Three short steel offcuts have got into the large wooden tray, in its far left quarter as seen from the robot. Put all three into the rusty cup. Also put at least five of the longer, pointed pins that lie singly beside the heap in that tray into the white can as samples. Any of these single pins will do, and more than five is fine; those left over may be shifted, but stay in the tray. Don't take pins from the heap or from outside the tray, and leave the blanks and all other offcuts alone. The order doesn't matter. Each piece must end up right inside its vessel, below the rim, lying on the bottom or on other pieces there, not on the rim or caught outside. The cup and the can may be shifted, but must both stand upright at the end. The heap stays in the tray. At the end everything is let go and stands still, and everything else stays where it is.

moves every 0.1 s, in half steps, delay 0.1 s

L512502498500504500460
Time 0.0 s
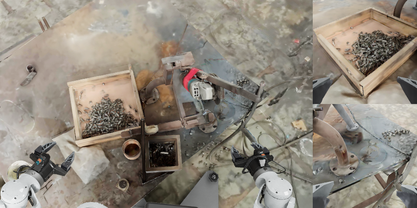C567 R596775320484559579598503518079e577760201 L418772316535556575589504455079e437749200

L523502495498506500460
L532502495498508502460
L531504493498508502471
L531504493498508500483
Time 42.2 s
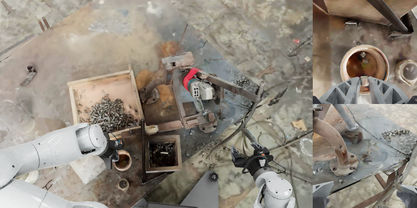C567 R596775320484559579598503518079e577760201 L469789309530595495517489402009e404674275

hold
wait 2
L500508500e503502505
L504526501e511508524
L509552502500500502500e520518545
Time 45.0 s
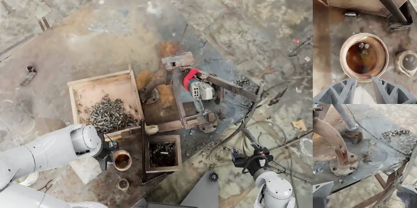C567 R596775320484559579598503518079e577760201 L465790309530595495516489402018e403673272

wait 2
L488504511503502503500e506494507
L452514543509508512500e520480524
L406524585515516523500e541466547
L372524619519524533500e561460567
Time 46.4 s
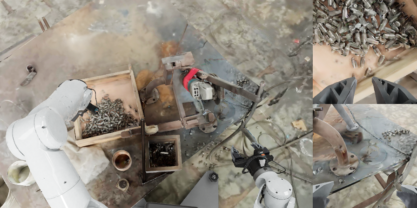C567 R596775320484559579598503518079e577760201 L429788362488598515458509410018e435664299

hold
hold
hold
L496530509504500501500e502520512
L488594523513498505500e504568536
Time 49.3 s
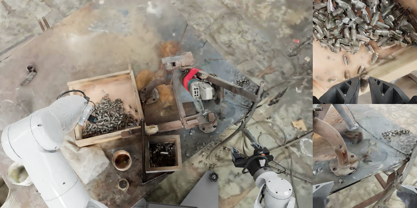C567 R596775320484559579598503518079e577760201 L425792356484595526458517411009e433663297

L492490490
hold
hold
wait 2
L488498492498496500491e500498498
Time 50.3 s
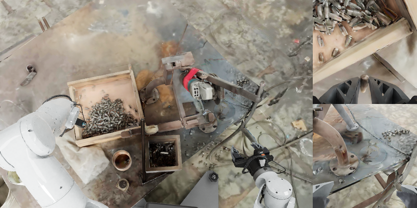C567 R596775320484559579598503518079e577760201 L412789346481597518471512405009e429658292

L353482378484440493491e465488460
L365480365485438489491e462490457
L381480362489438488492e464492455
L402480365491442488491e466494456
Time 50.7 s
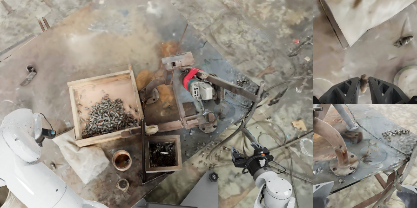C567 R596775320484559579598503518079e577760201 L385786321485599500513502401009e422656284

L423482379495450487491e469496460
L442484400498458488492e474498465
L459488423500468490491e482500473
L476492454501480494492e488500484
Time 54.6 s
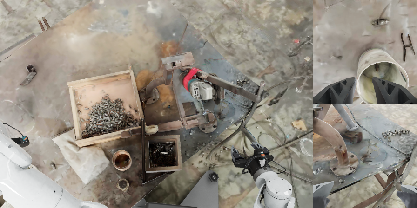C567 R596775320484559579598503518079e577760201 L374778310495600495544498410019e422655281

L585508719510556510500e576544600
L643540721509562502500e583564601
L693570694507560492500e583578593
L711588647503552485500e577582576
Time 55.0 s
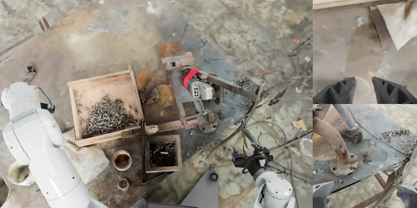C567 R596775320484559579598503518079e577760201 L394780352490599506507507401019e436663299

L690584595501542484500e561572555
L625558547499526488500e537548531
L553526517501510494500e515522511
L511508504
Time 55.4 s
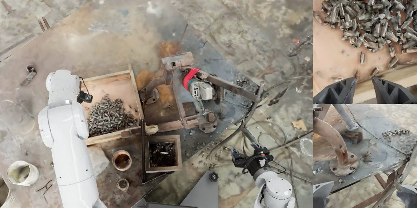C567 R596775320484559579598503518079e577760201 L425793369501600508484508402019e447674309

hold
hold
hold
L501524504e500522508
L502574510e500566518
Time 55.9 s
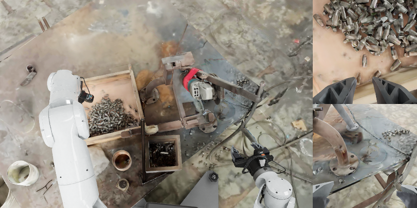C567 R596775320484559579598503518079e577760201 L426794370501600509483509402019e447677310

L504616507e496600521
L502606498e497590515
L499552496e499546506
L500512502
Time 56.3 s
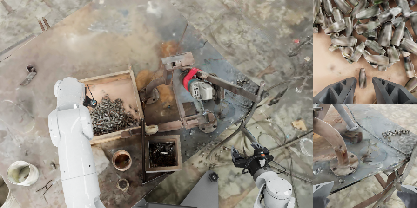C567 R596775320484559579598503518079e577760201 L426811371501600508483509402019e447690312

hold
hold
hold
hold
L500500500500498500487
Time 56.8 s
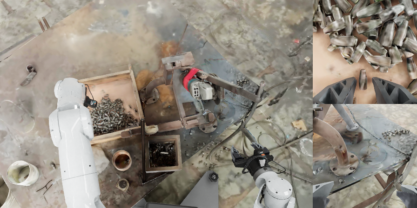C567 R596775320484559579598503518079e577760201 L426812371501600509483509402019e447691313

L500500500500498500487
L500500500500500500493
hold
hold
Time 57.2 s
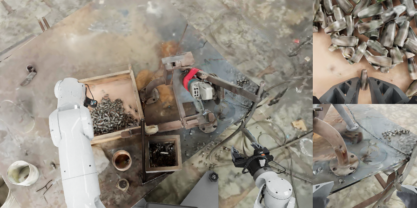C567 R596775320484559579598503518079e577760201 L426812371501600509484509402009e447691313

hold
L500480498
L499460496
L497432497
L497416495
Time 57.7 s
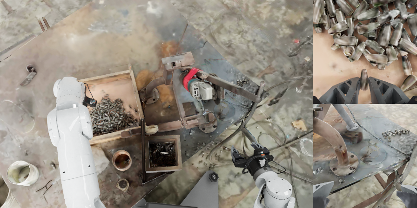C567 R596775320484559579598503518079e577760201 L426807370502600509484509402009e447686312

L489420486
L483434477
L472448463
L466452456
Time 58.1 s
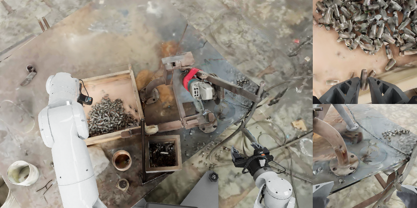C567 R596775320484559579598503518079e577760201 L424794367502600509483509402009e447674309

L475472469
L490488490
hold
hold
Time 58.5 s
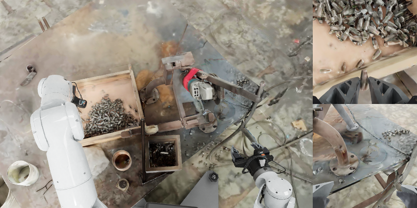C567 R596775320484559579598503518079e577760201 L420789362501600509484509402009e445668306

hold
L488500490498498500492e498498498
L456500466496490501492e491496496
L416500430492478502492e481494490
L381498394489468504492e470490486
L363494365487460505492e465490481
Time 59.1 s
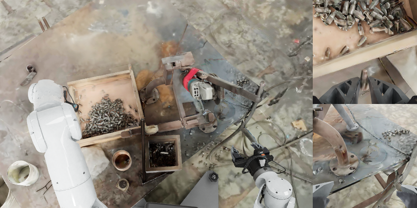C567 R596775320484559579598503518079e577760201 L409789353500600505493505400009e443667304

L360488344488454502492e463490479
L366484330488452502492e461490478
L381478327490452502492e462490475
L406476336493454504492e466490476
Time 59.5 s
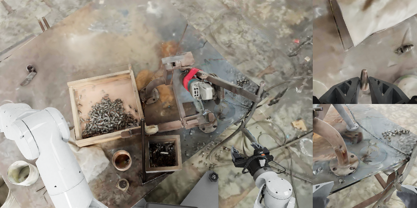C567 R596775320484559579598503518079e577760201 L383787322499600497524497403009e435665300

L427476356495458503492e473490477
L452480390497468503492e478494482
L471486431498480502492e487496488
L490494473500492500492e495498495
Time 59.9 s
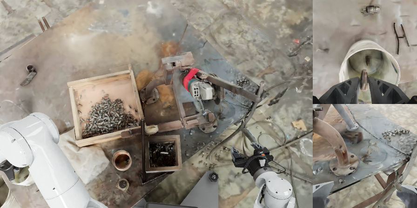C567 R596775320484559579598503518079e577760201 L370783296498600493548494412009e430664297

L497498495
hold
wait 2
L500532502e489522506
L500606500e467572517
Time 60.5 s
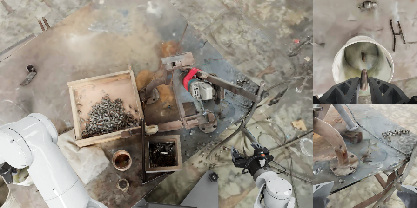C567 R596775320484559579598503518079e577760201 L369783294499600493550495413009e429666296

L501662487e449612519
L503638477e457598509
L503566485e480548502
L500516498
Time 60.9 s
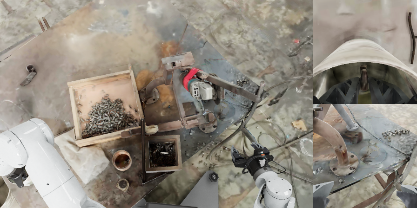C567 R596775320484559579598503518079e577760201 L369807292499600493550495414009e422680298

hold
hold
hold
L500500498500500500514
L500500498500500500510
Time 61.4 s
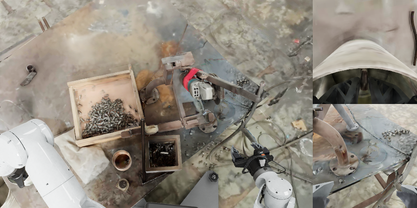C567 R596775320484559579598503518079e577760201 L369808293499600493550495414010e421681298

L500468502500500500507
L501434504
L500404508
L500392508
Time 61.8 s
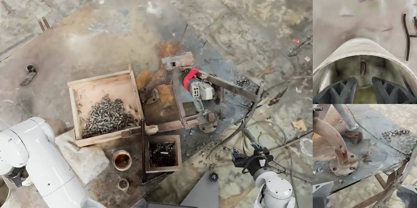C567 R596775320484559579598503518079e577760201 L370799293499600493550494414018e424676298

L506410519
L513434530
L524454538
L527462541
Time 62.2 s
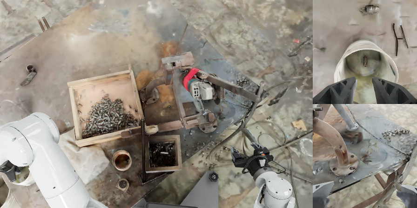C567 R596775320484559579598503518079e577760201 L372783297499600493550494414018e430665297

L518478527
L506492511
hold
hold
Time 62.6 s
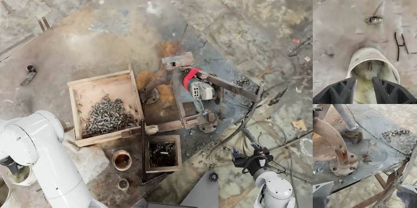C567 R596775320484559579598503518079e577760201 L374780301499600493550495413018e435662298

L499498523499504504500e512502508
L496494585499516516500e538512527
L509494668500536531500e575526547
L554506734502550536500e605544560
L623532762503558534500e623562560
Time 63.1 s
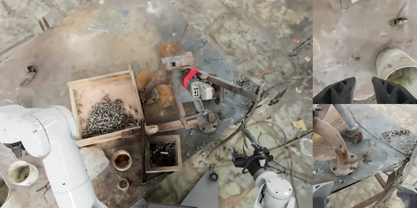C567 R596775320484559579598503518079e577760201 L375778323482598494537501407018e444665303

L689562746503558526500e627574549
L728582699505552513500e617576532
L718584634503540505500e596566517
L649562568502524502500e561544508
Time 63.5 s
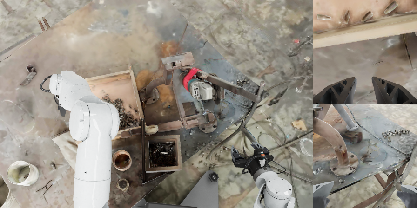C567 R596775320484559579598503518079e577760201 L410789369466594508500508400018e467677312

L566530523500510500500e525520503
L511508504
hold
hold
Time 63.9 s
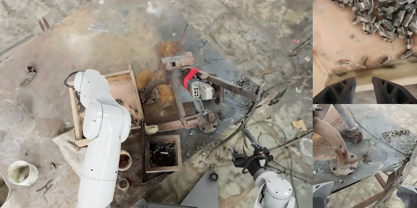C567 R596775320484559579598503518079e577760201 L424794374466593511493509401018e473683313

hold
L493522504500502502500e495520505
L473570510500502510500e486568513
L461608508501502514500e481606514
L469600498501504512500e483596508
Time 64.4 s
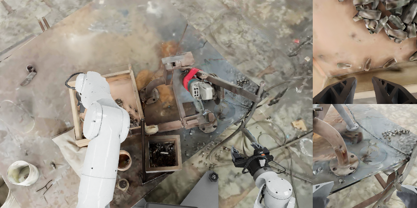C567 R596775320484559579598503518079e577760201 L421803376462592512492509401018e472689314

L485550497499502506500e492548502
L496512501
hold
hold
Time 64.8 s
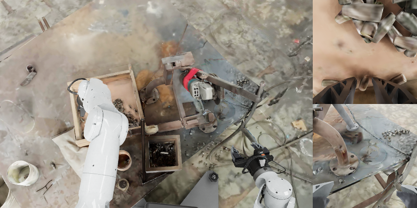C567 R596775320484559579598503518079e577760201 L418812376458590512490509401018e470699315

hold
hold
L500500500500500500488
L500500500500500500488
L500500500500500500494
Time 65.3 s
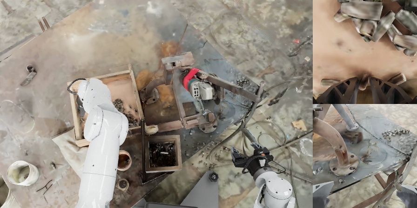C567 R596775320484559579598503518079e577760201 L418812376458590512490509401011e470699315

hold
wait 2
L508482498
L518464496
L530438496
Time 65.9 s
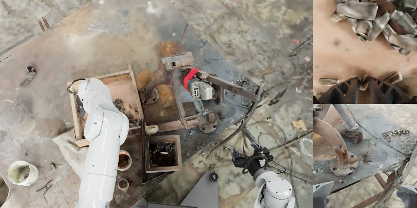C567 R596775320484559579598503518079e577760201 L418810375458590511490508401010e471697314

L536422494
L525428484
L513440473
L491452457
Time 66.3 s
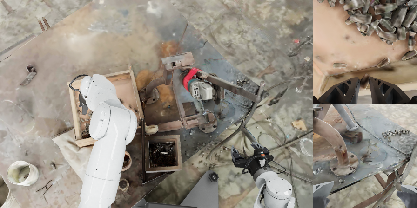C567 R596775320484559579598503518079e577760201 L423797372458590512490508401010e477685312

L478452454
L479470470
L494488491
L502498502
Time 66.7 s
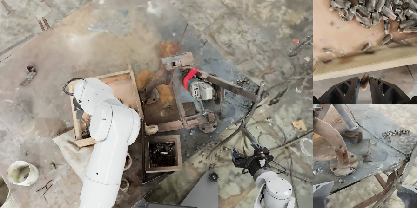C567 R596775320484559579598503518079e577760201 L420791366458590512491508401010e480676310

hold
L476496483499490496491e488496501
L413488435496464491491e456490505
L337476367494432483491e413482506
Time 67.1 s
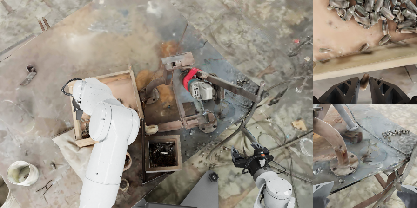C567 R596775320484559579598503518079e577760201 L417791363460591508497508400010e476676310

L302468309497408474491e380480501
L308466271502398469491e361480491
L343468263508398470491e360486477
L386474281513408473491e374492467
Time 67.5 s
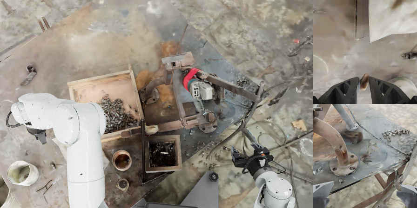C567 R596775320484559579598503518079e577760201 L383786325482598489558501418010e454673309

L424480324514430481491e401498468
L456486387510458490491e440498476
L484492454503482497491e477498488
L498496492
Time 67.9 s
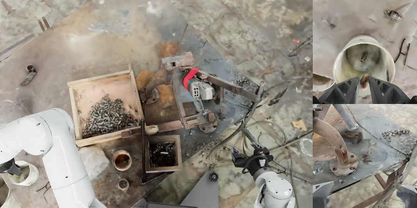C567 R596775320484559579598503518079e577760201 L370782294499600493586497450010e436673304

L501498504
L500500502
hold
L501532504e491522504
L500604502500502500491e471570510
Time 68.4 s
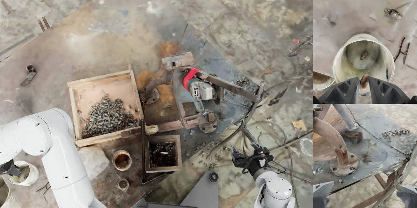C567 R596775320484559579598503518079e577760201 L369783294498600493587498451010e435674304

L501660487e457608509
L505638476e462596502
L505566483e481548498
L501516496
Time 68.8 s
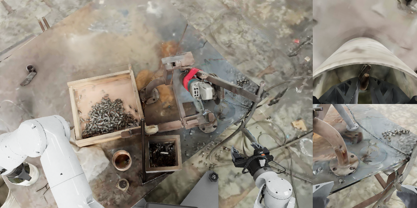C567 R596775320484559579598503518079e577760201 L369806293499600493587498450010e430688305

hold
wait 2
L500502500500498500514
L500500500500498500510
L500468502500500500507
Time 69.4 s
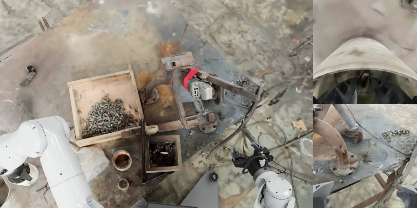C567 R596775320484559579598503518079e577760201 L369807293498600493587498450015e430688305

L501436504
L498406509
L500392508
L506410519
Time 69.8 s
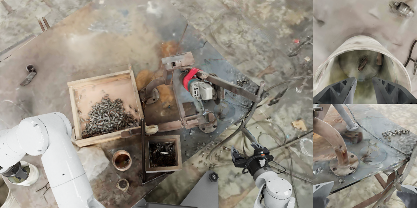C567 R596775320484559579598503518079e577760201 L370794293499600492587497450019e433681306

L514436530
L524454536
L527460541
L518478527
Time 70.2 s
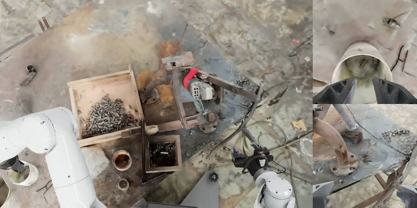C567 R596775320484559579598503518079e577760201 L373782299498600492587497450019e439672305

L506492509
hold
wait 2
L504500518500504500500e504502501
L514502565500522498500e519514512
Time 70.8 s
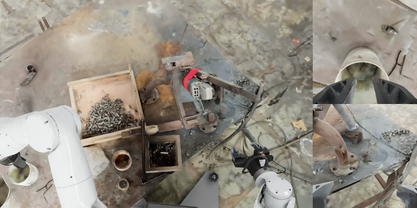C567 R596775320484559579598503518079e577760201 L375780301498600493586498450019e443671306

L535506626497544497500e538530523
L567516672495562495500e554544532
L608530692494574493500e566556533
L648546687492578490500e570564530
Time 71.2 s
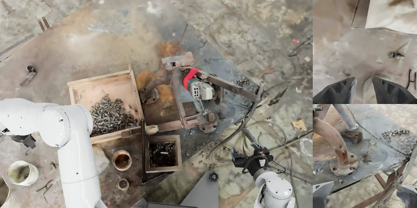C567 R596775320484559579598503518079e577760201 L384781327499600491566494425019e450677310

L675554661489576488500e568568522
L680556623491568488500e563562515
L657548583491554488500e549552510
L601532544494532491500e529534504
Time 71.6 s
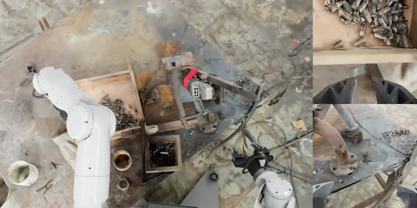C567 R596775320484559579598503518079e577760201 L417791357501599485522485404019e462688314

L542516516499512496500e513514501
L508506500
hold
hold
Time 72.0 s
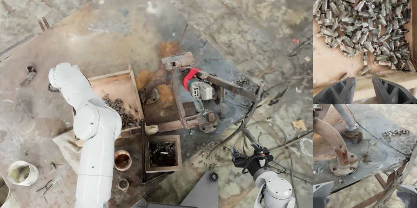C567 R596775320484559579598503518079e577760201 L426794361502599483512483402019e465692315

hold
L502512500498500502500e498512500
L502538498493494506500e490538502
L502570491488486509500e480566502
L506586482485482507500e473582498
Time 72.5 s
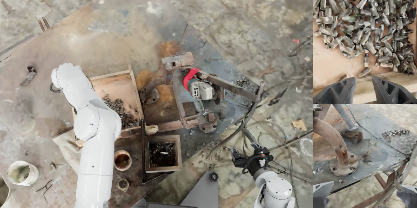C567 R596775320484559579598503518079e577760201 L426798360500598480516480403019e464696315

L510582479487482505500e476578493
L509556484493488504500e484554493
L502526491e493522497
L502506500
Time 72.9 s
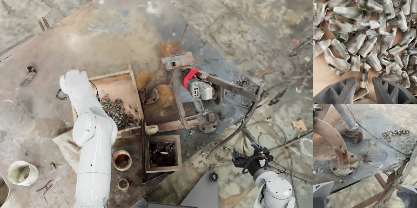C567 R596775320484559579598503518079e577760201 L428811357499596473527474407019e460708314

hold
hold
hold
hold
L498500500498500500487
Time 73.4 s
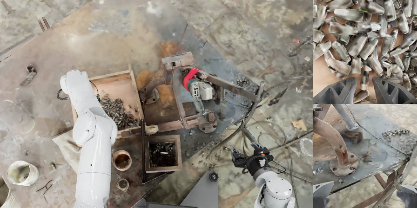C567 R596775320484559579598503518079e577760201 L428812357499596473527474407019e460709314

L498500498498500500487
L500502498500500500494
hold
hold
